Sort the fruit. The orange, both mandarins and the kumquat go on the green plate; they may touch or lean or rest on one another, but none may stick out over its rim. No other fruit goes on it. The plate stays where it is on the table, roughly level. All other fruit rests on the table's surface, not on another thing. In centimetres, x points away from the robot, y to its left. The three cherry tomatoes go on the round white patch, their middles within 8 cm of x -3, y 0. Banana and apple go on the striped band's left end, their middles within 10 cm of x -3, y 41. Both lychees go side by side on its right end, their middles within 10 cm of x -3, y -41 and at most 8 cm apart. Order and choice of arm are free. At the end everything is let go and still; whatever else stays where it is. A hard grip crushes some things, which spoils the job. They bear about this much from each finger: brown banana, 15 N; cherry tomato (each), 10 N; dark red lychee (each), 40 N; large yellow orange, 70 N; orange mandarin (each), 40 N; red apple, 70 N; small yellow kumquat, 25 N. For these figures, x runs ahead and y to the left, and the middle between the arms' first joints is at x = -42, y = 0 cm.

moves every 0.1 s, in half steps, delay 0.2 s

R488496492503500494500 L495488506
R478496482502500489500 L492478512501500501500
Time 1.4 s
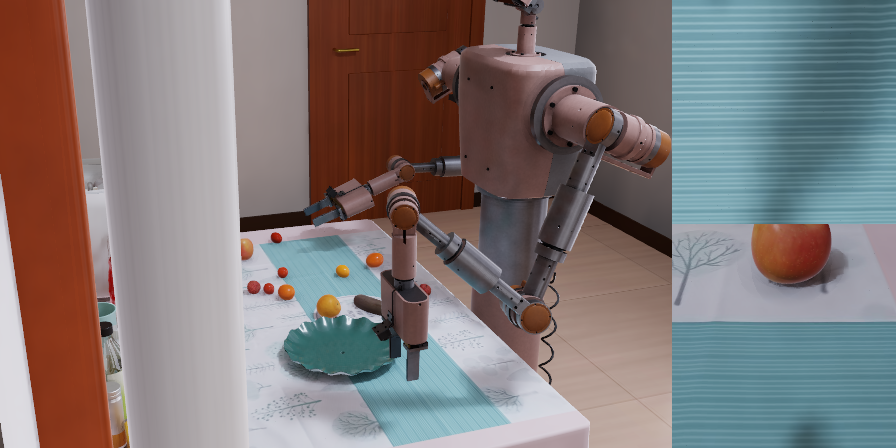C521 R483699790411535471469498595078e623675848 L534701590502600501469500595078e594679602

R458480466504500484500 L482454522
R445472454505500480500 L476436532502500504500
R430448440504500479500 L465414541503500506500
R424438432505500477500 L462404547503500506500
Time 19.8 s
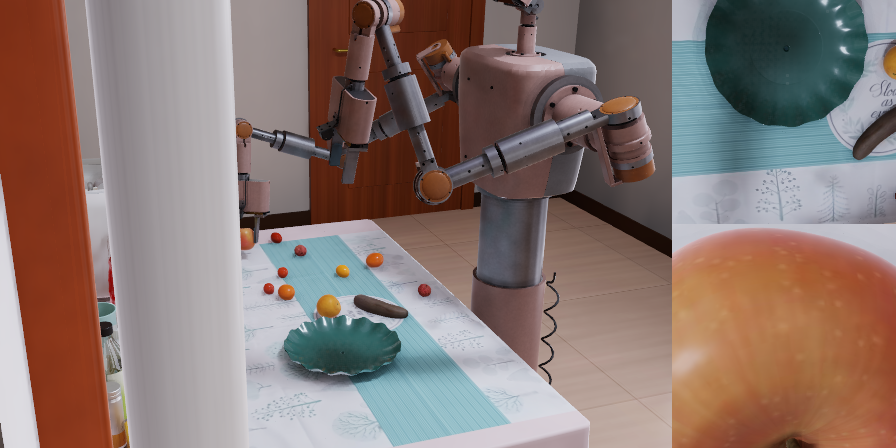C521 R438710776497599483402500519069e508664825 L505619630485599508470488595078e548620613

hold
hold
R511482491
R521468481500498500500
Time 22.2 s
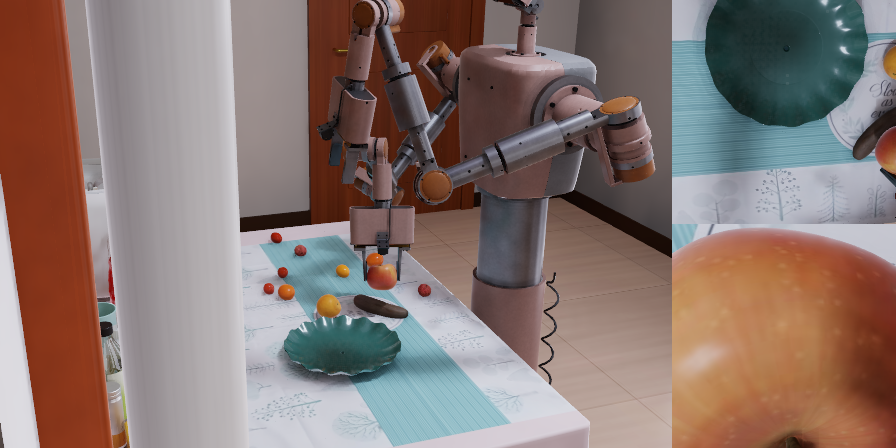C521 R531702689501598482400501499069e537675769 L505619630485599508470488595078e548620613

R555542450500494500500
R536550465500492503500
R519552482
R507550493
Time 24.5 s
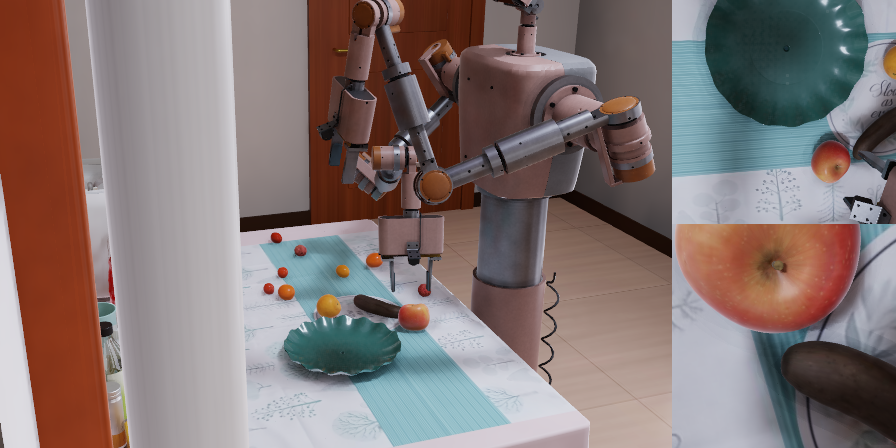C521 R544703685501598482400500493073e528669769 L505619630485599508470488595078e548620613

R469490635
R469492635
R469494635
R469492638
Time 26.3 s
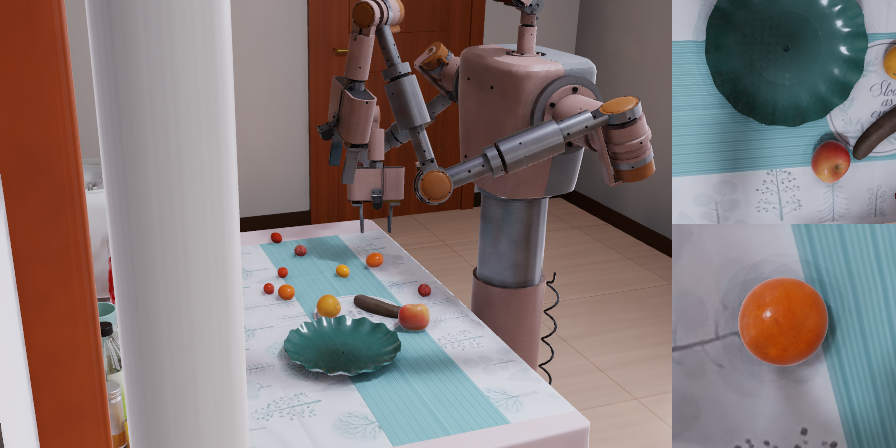C521 R528698759501598483400500494064e525676835 L505619630485599508470488595078e548620613

R502574510
R503574511
R503566508
R503554506
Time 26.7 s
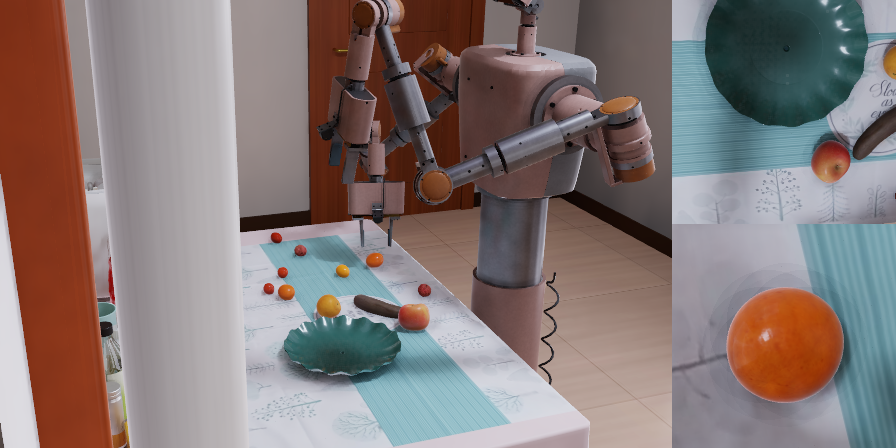C521 R528709759501598482400500494064e531678842 L505619630485599508470488595078e548620613

R502546504e534512516
R502532504500500500495e530512509
R503524503500500500495
R500512500500500500492
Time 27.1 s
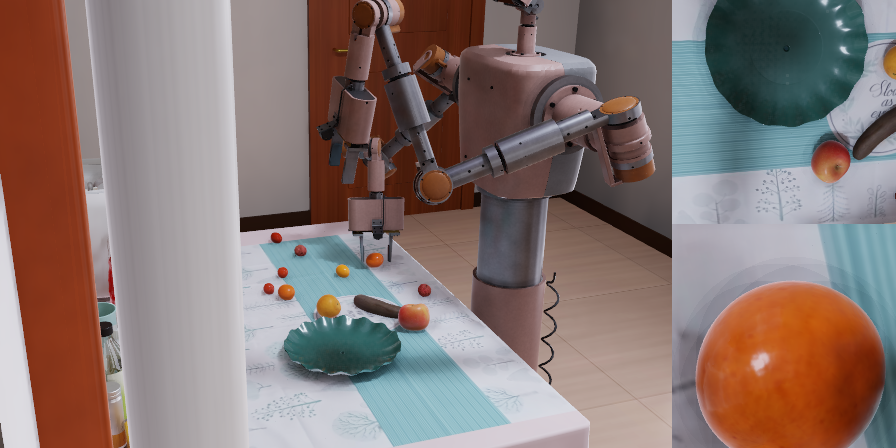C521 R529720761501598483400500494063e537679847 L505619630485599508470488595078e548620613

R500506500500500500492
R500502500500500500492
R500502500500500500492
R500502500500500500492
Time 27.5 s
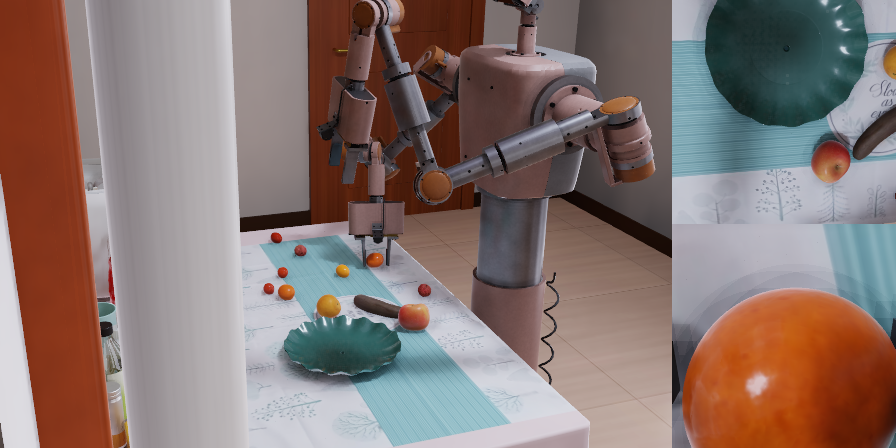C521 R528721760501598482400500494053e540680848 L505619630485599508470488595078e548620613

R500502500500500500492
R501484501500500500492
R500466500500500500492
R499448499500500500492
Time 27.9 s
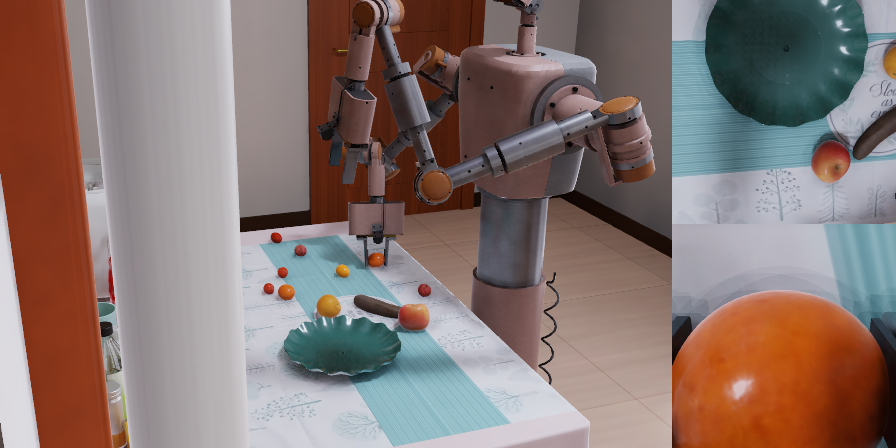C521 R529722760501598482400500494042e539680848 L505619630485599508470488595078e548620613

R496438499500500500492e480504465
R497460497499500501492e491506475
R498486496499500501495
R501498499500500500495
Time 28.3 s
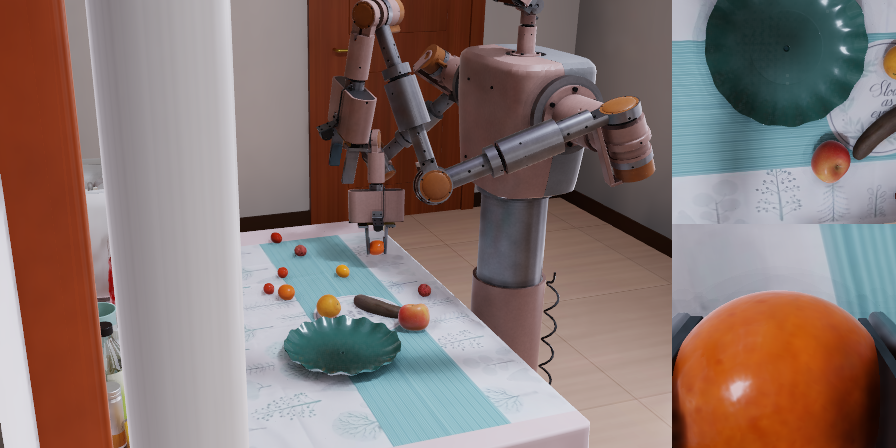C521 R528711761501598483400500494037e536680844 L505619630485599508470488595078e548620613

R500500500500500500506
hold
R498484487497504500500
R496470475497506500500
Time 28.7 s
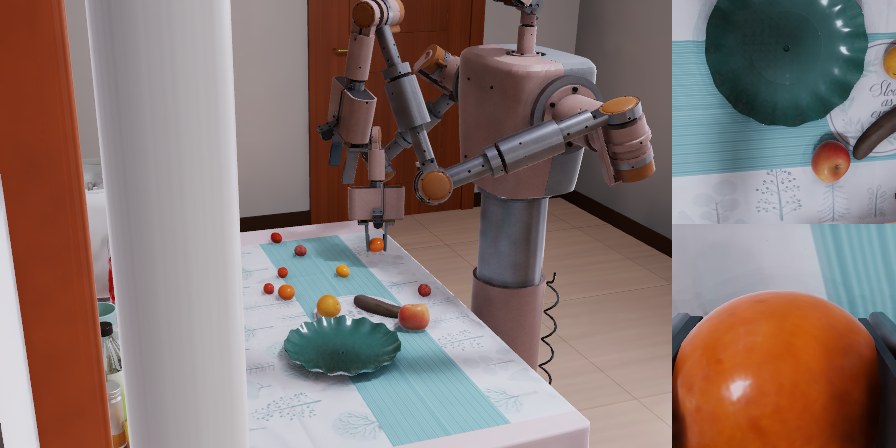C521 R528711761501598483400500494038e536681842 L505619630485599508470488595078e548620613

R489466435493508502500
R484468400492510503500
R480478375490512502500
R480486361490514502500
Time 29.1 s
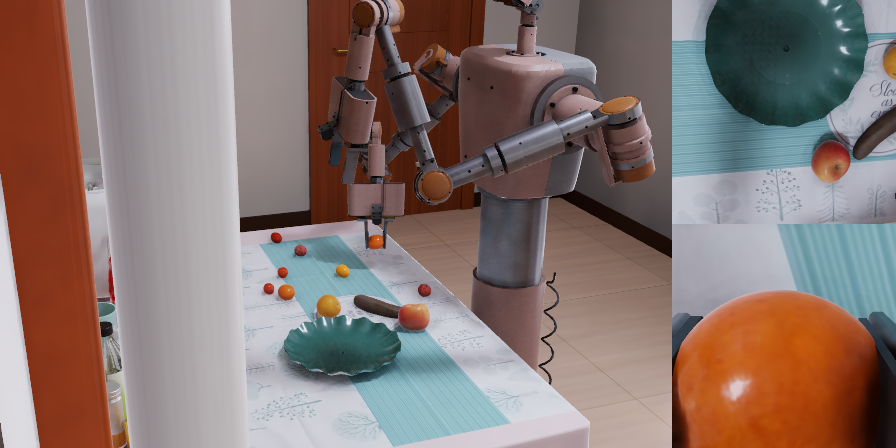C521 R527706752499598480400499500038e533681833 L505619630485599508470488595078e548620613

R480492358490516502500
R481496356489516503500
R481498359487516502500e510498392
R481498359487516502500e515492396
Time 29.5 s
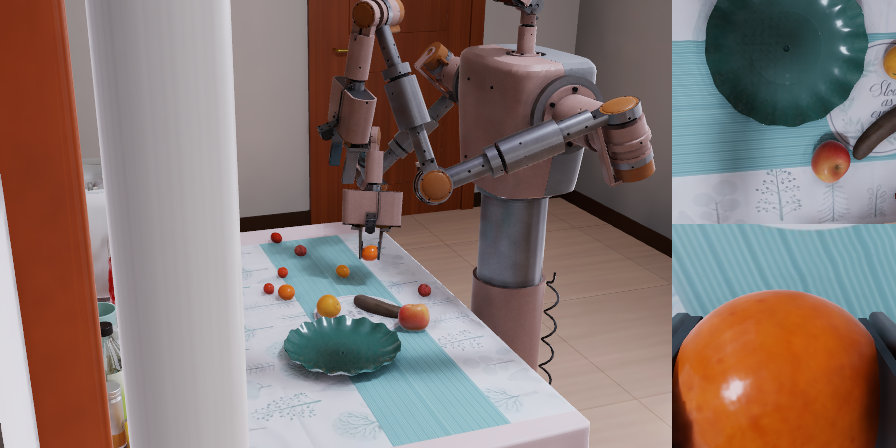C521 R522704725495596473401498512038e529682810 L505619630485599508470488595078e548620613

R481498359489518500500
R481498359490518502500
R481498362489516503500
R483500366489516503500
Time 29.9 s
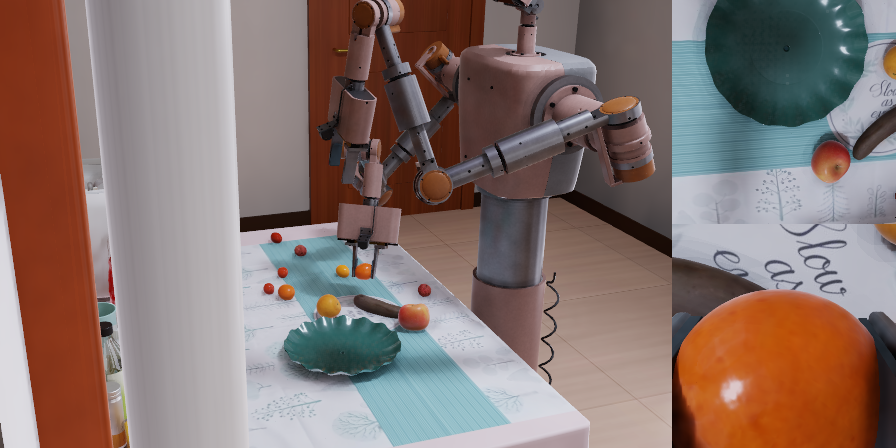C521 R517704697490594466403499525038e531680789 L505619630485599508470488595078e548620613

R483508377490516502500
R485512387492514503500e495462435
R487520403493512502500e490464447
R487526414494510503500
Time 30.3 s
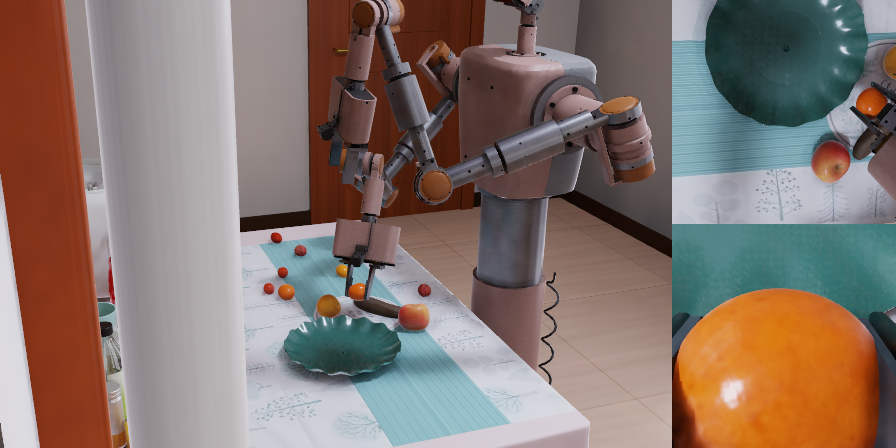C521 R513705670484590461407499537038e534675773 L505619630485599508470488595078e548620613

R491536434494508500500
R495544449496506502500
R496546472e491490492
R497546489
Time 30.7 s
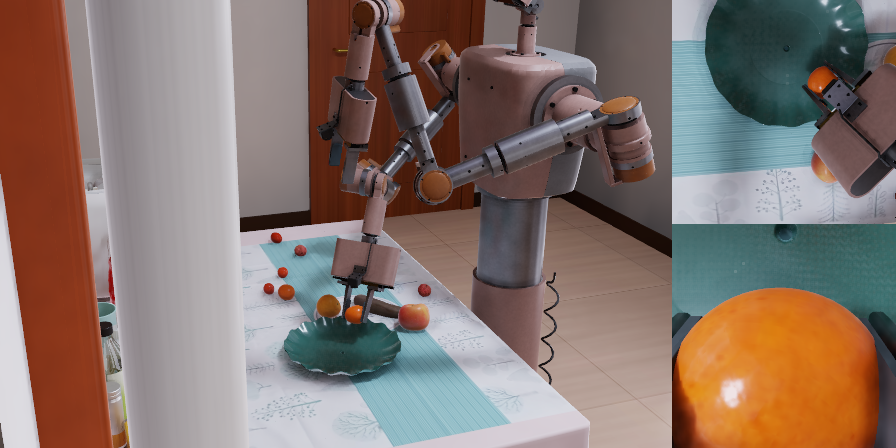C521 R512710654480588457410501544038e534670764 L505619630485599508470488595078e548620613

R499536499
R499526501
R500514500
R500506500
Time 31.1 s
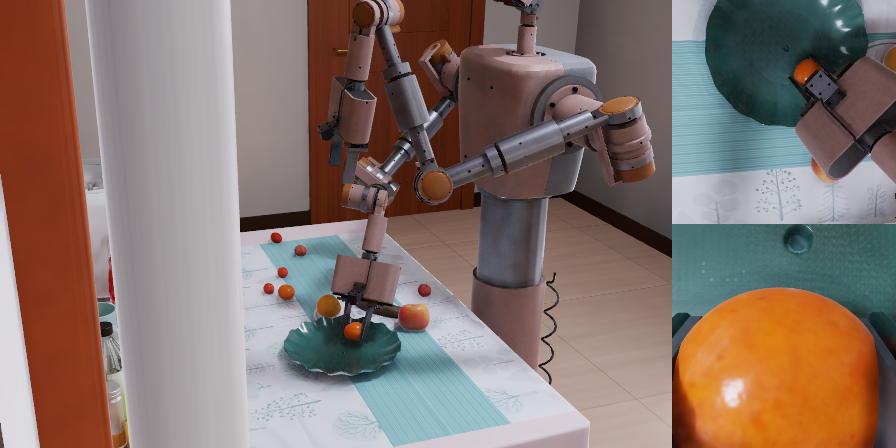C521 R511718651479588457410500544038e534669763 L505619630485599508470488595078e548620613

R500504500500500500522e487494502
R500504500500500500522e487494502
R497502500500500500508
hold
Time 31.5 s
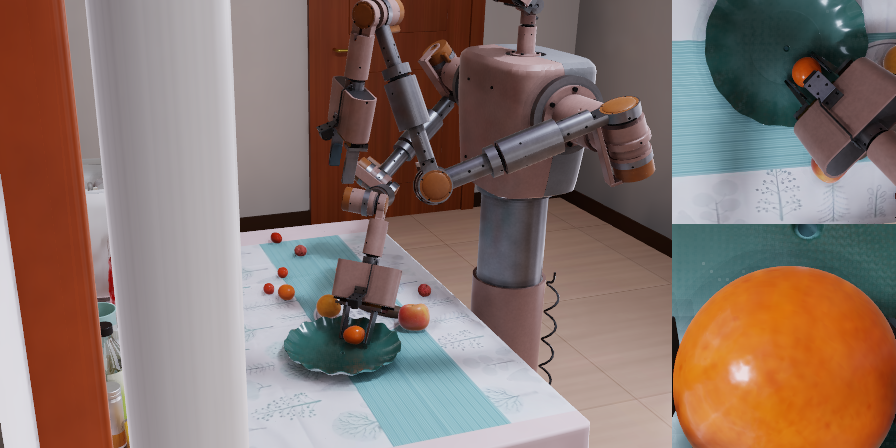C521 R512720651479588457410500544055e533669763 L505619630485599508470488595078e548620613

hold
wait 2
R500480500
R500460500
R491432519 L498516511499500501492e506508476
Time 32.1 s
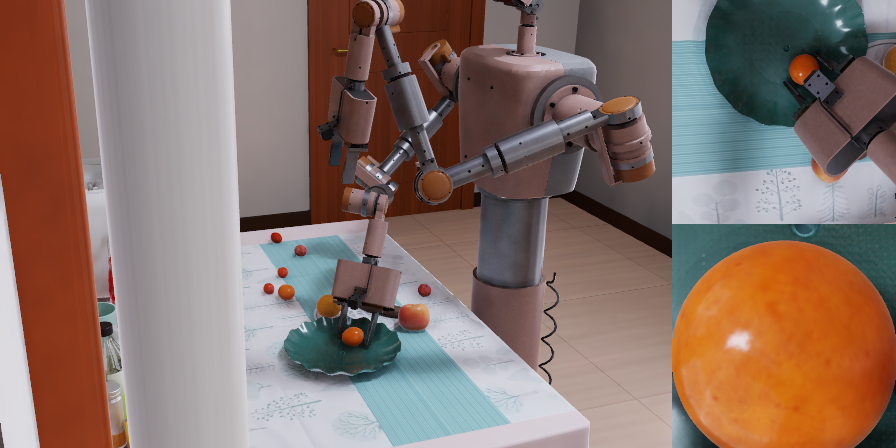C521 R511720651479588458410500544059e532669764 L505619630485599508470488595078e548620613

R480412539501500499500 L495530523499500501492e509516473
R460420578506500497519 L494560541496502502500
R444438607507500498519 L493582557
R439456624510500495506 L491602571496500499500e517562505
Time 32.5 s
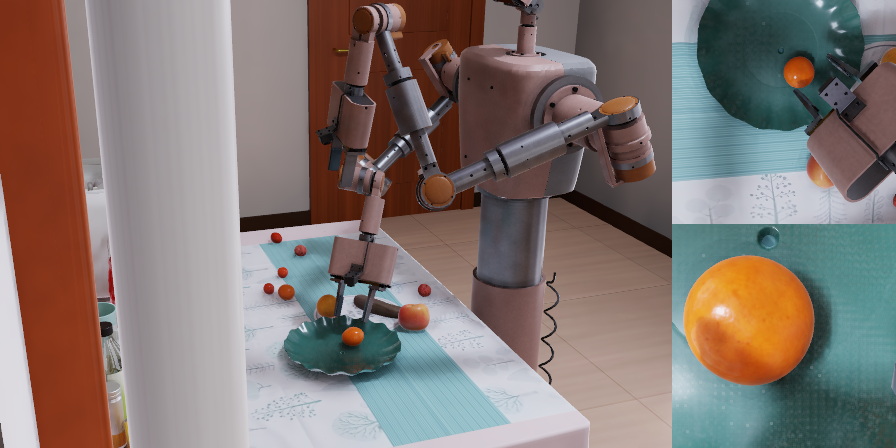C521 R509706657480589459410500544066e527667766 L504624633484598508470488595072e549623611

R438462625511500494500 L489610580496500499500e518558501
R438466625511502494500 L491614580493502499500
R436468627513502495500 L491614580493500499500
R436470627514502494500 L490614581494500500500e515542514
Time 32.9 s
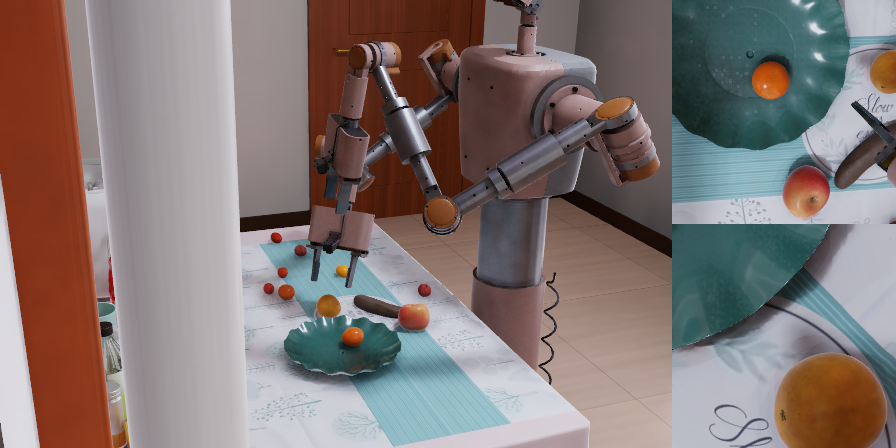C521 R496697685484593467410500544078e516665781 L501646649484599504469491595071e552635613

R436470627514502494500e476496557 L490612581494500500500e513532507
R436470627514502494500e483496553 L491612577493502499500
R441470625514502491500 L491614580493500499500
R441472625514502491500 L490612581494500500500
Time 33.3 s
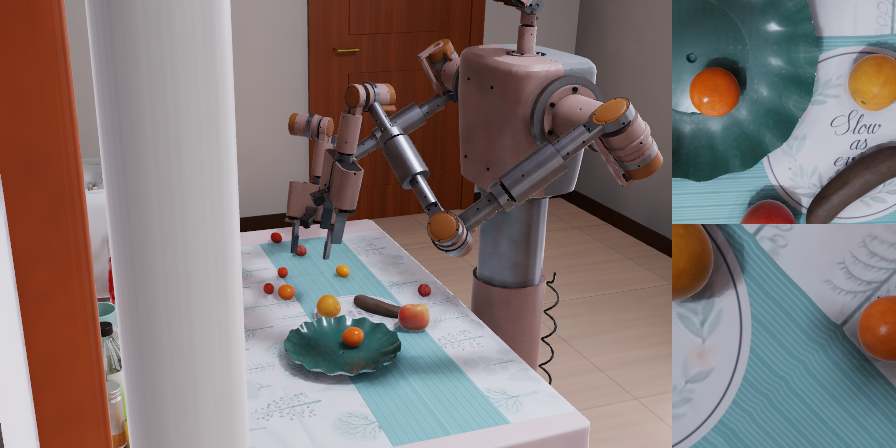C521 R485691708487596476410499544078e509663793 L499666664483599501469494595071e555643617

R439470624511502494500 L491608580494502500500e510528548
R447474609511502494500e485486546 L495594567
R454478594511502494500e491490530 L496578557496500499500
R470484562507502496500 L496554540
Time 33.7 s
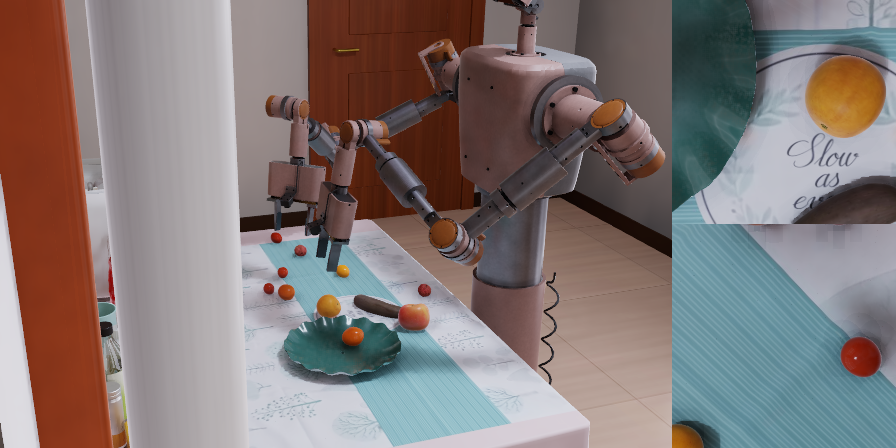C521 R473686733493599485410500544078e504660805 L496688679483598497469498595071e557649625

R479490543506502497500 L497538530497500500500
R488496522 L499518513
R496498507 L500506503
hold
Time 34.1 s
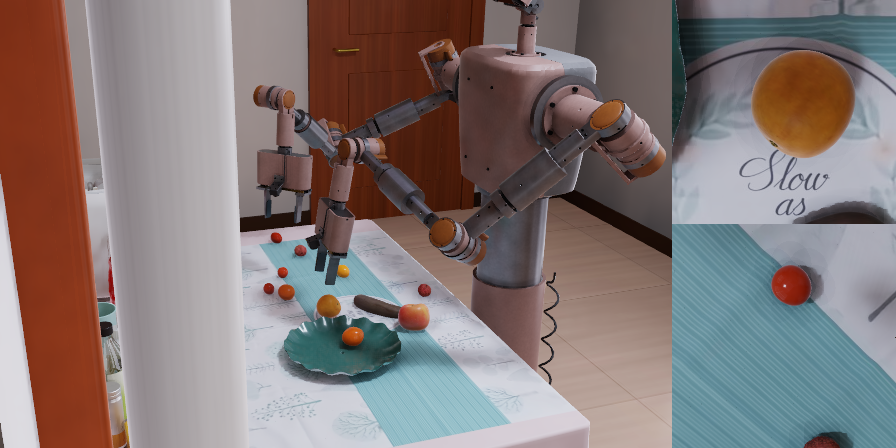C521 R468683745495599491410500544078e503658809 L495698687483598495468500595071e558651631

hold
hold
L504514504
L510528510
L510548510
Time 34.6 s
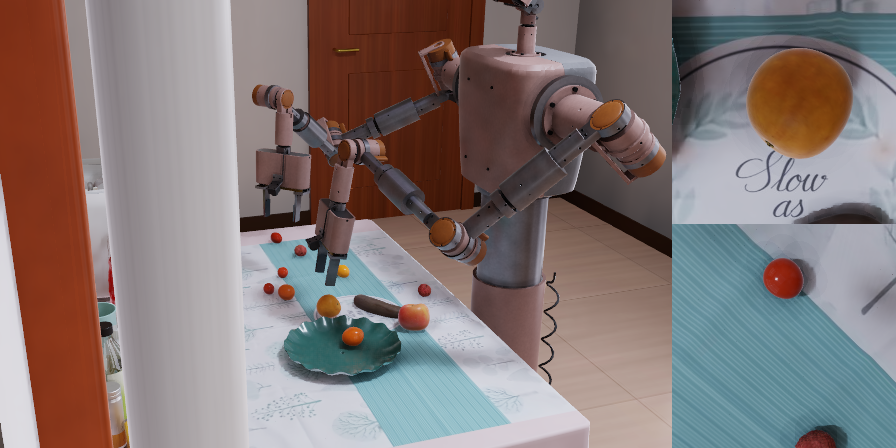C521 R467683746495599491411500545078e502658809 L495699687483598495469500595071e558652631

L507564507
L506564503
L503558500e525532515
L503548500e523530516
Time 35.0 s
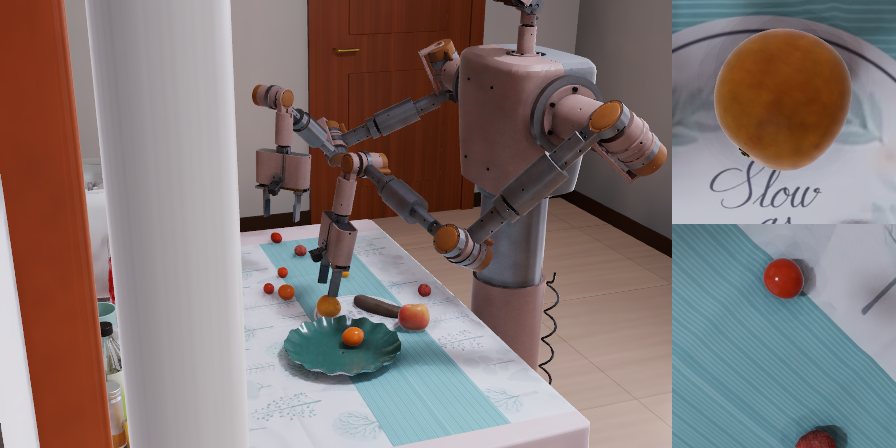C521 R467683746495599491411500545078e502658809 L497708689483598495469499595071e561656632

L504544498
L501530501500500500494
L500520500500500500494
L500510500500500500488
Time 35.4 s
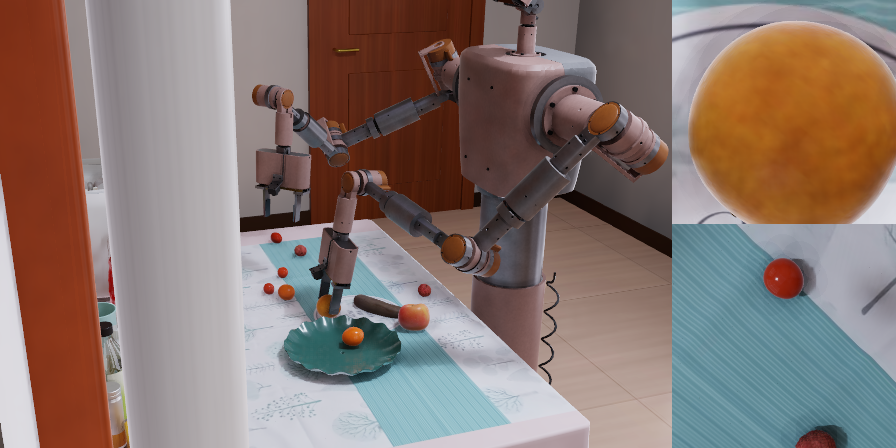C521 R467683746495599491411500545078e502658809 L497718689483598495468500595070e565660633

L500506500500500500488
L500504500500500500488
L500504500500500500488
L500484500500500500488
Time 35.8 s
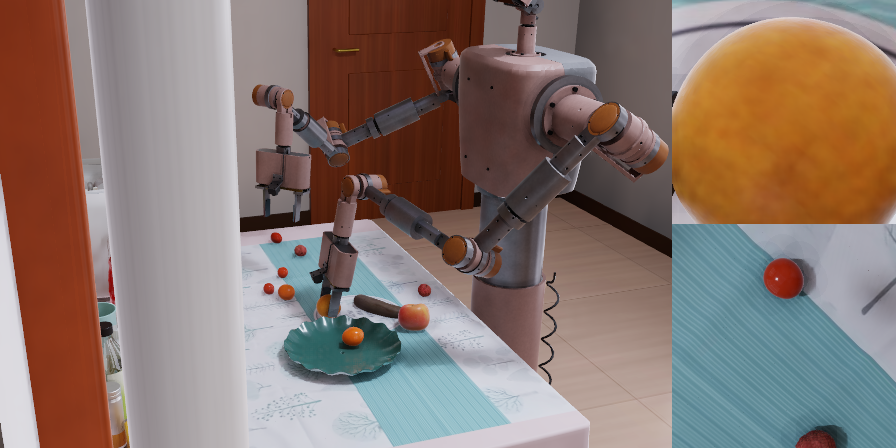C521 R467683746495599491411500545078e502658809 L497720689483598495468499595055e565661634

L500464500500500500488
L500446500500500500488
L497436500500500500494
L497460503500500500494
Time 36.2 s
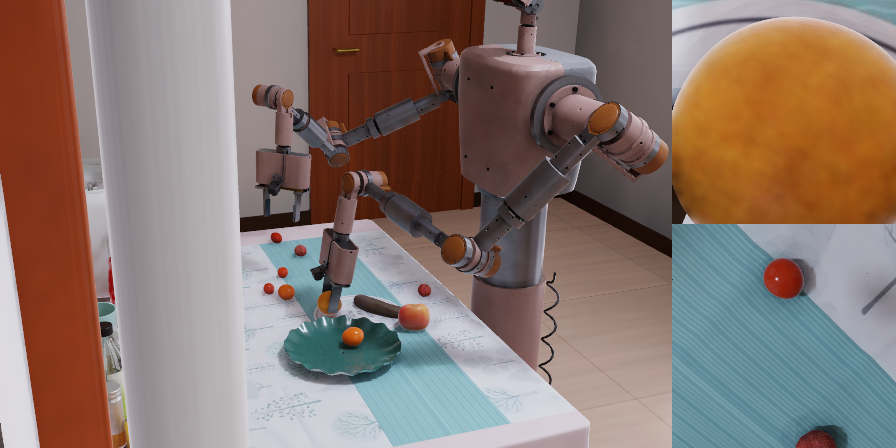C521 R467683746495599491411500545078e502658809 L498715688483598494468500595047e564660633

L499486501500500500494
L500498500500500500504
hold
hold
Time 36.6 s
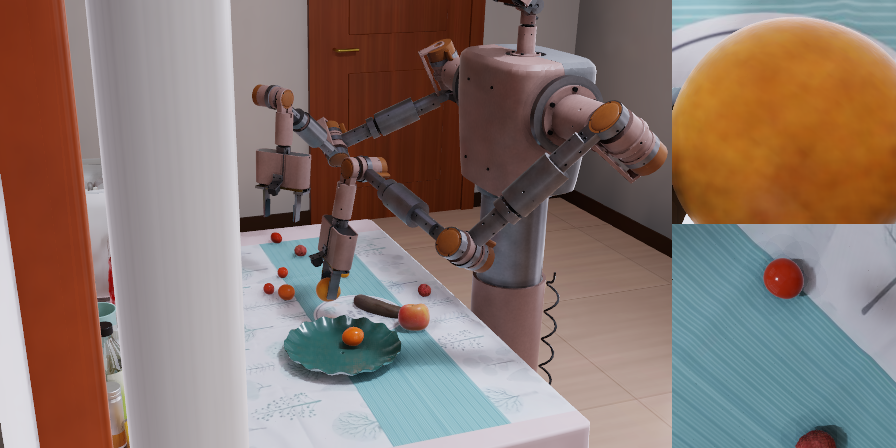C521 R467683746495599491411500545078e502658809 L497709689483598495468500595047e562657633

L500484489500498500500
L502468477500494500500
L502462436500490500500
L505468395500488500500e521524440
L507482367499486501500e531532423
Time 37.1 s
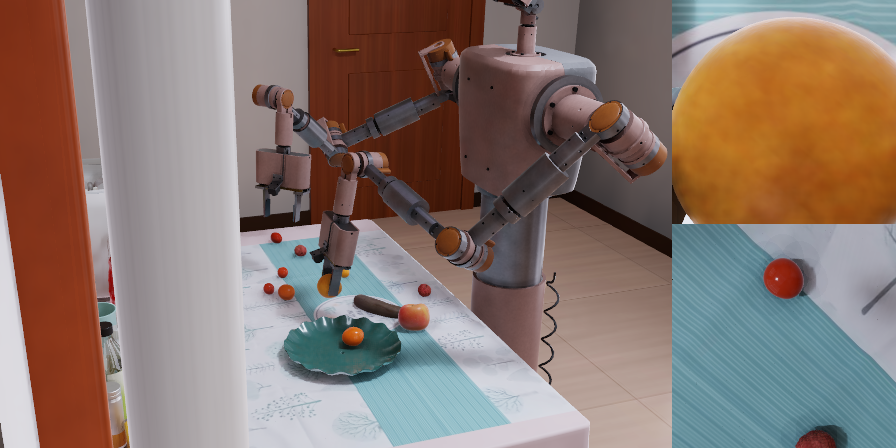C521 R467683746495599491411500545078e502658809 L498705686484599495466500594047e562657630

L511492360501484501500
L510502364500482500500
L507508372500482500500
L508520389500486500500
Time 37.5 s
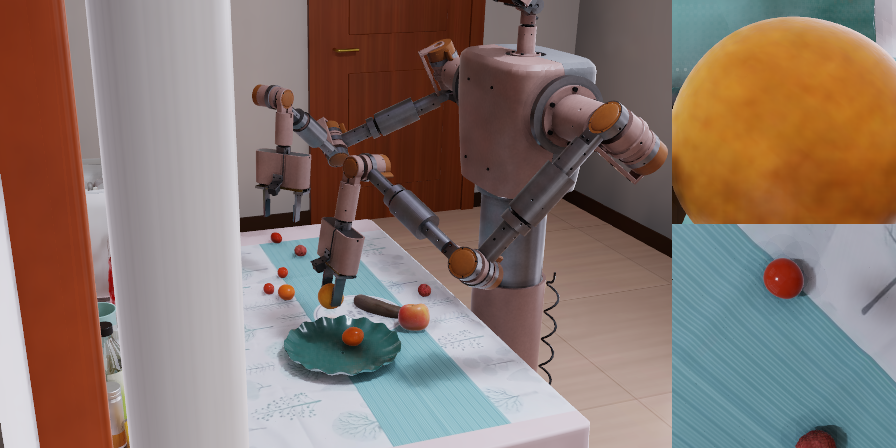C521 R467683746495599491411500545078e502658809 L499702660484598493456500590047e567661615

L508528401500486500500
L506540426500488500500e537524469
L504550443500492500500e536526482
L503552467
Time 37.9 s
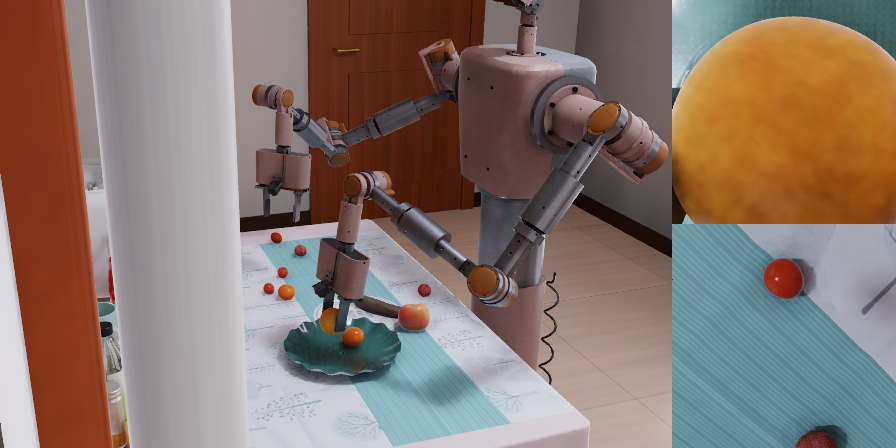C521 R467683746495599491411500545078e502658809 L501706638485598491447500585047e574664602

L502548486
L503538494
L503528497
L500514500
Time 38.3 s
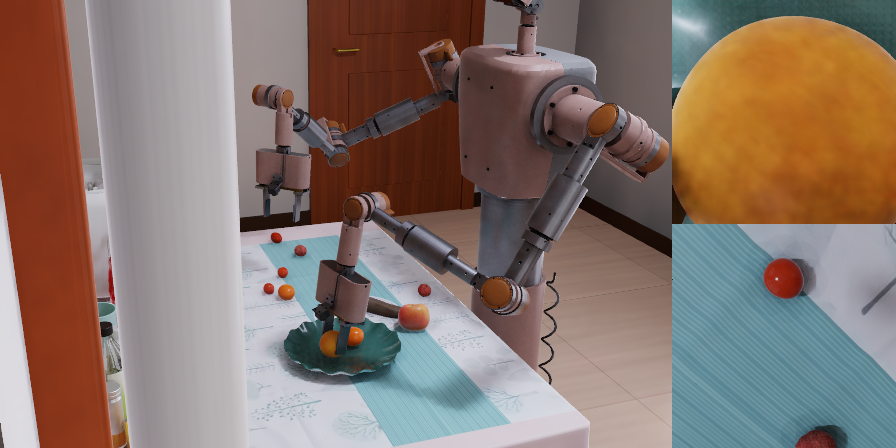C521 R467683746495599491411500545078e502658809 L501716633485598491445499583047e579668600

L500506500
L499502499500500500519
L500502500500500500519
L500502500500500500508
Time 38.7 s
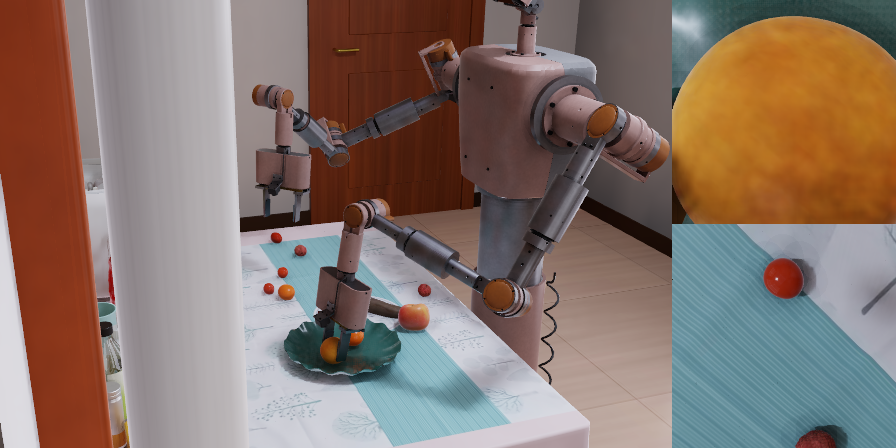C521 R467683746495599491411500545078e502658809 L501718633485598491445499583052e580669600

hold
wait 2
L500478500
L500456500
L505428527500506500500
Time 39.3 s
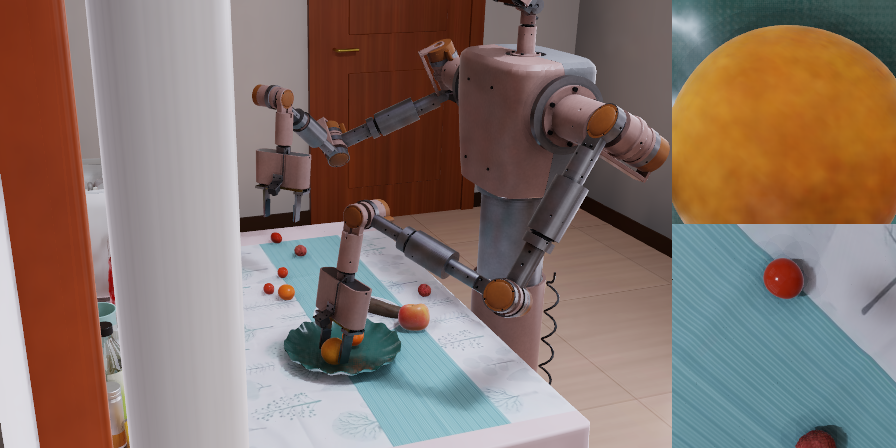C521 R467683746495599491411500545078e502658809 L501718633485598491445500583066e579669600

L515412555500512500500
L525422600500532503492
L533440629500548503492
L539454643500560500488
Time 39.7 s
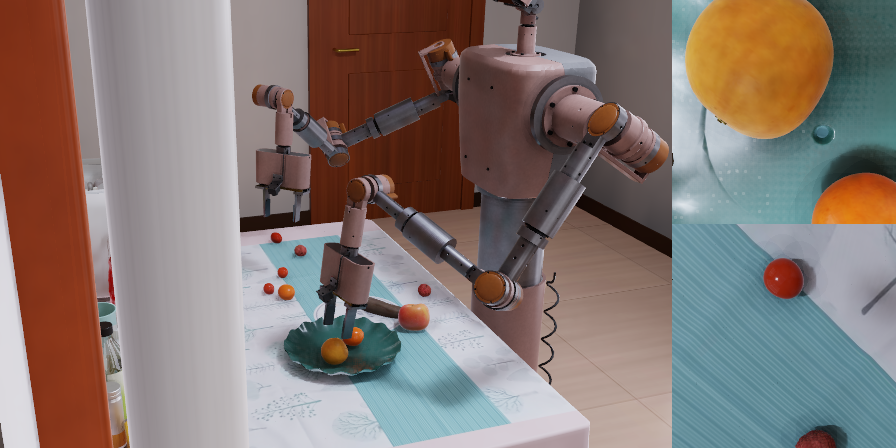C521 R467683746495599491411500545078e502658809 L503704639485598491451500587063e575666603

L539458643500568500491e473494570
L540462642500572500500e476492573
L540462644503570500500
L537468625503568500500
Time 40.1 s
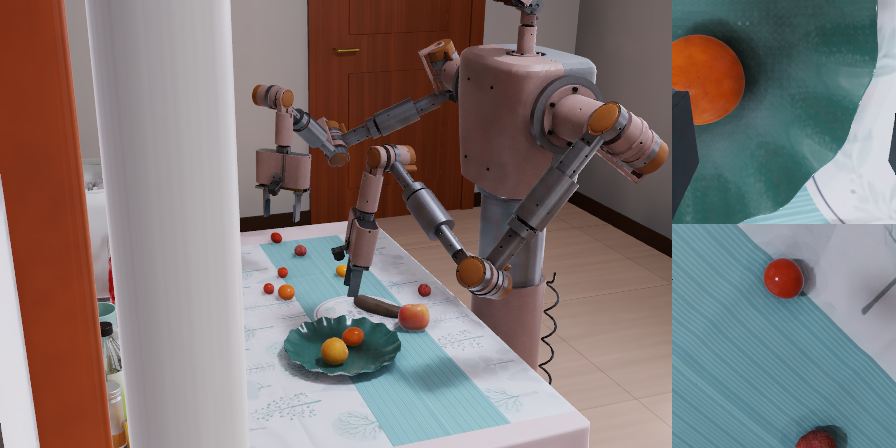C521 R467683746495599491411500545078e502658809 L511695667482598498494501600052e569663614

L529470607500564500500
L521480574500550500500e484484543
L514486552500540500500e493492531
L507494525500520500500
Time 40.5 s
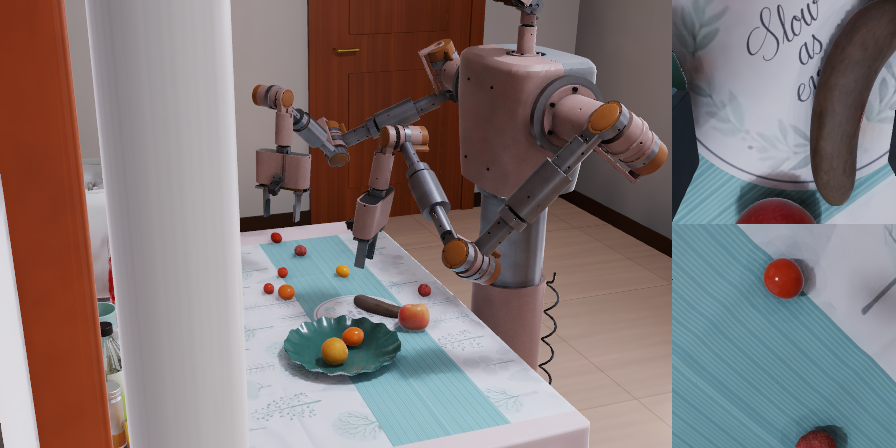C521 R467683746495599491411500545078e502658809 L518689691484598507541500591051e564659625

L502498507
L500500500
hold
L508514500
